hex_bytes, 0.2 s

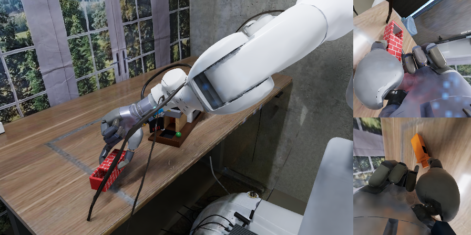R 222 486 1414, 5 74 67, 100 1 -8, 35, tips -71 -137 230, -68 -182 230, -38 -144 129, -10 -143 128, 2 -156 117. L -179 468 600, -27 51 -82, -95 0 32, 40, tips -66 139 223, -67 191 224, -30 148 125, -9 148 127, 6 160 114. Camera 550, 0 48 88, 100 0 0

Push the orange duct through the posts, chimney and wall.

8008008008008008009C98008008008008008008008008008008008008008008007F07FF80A805804806BC4800800800800800800800800800800800800800800800
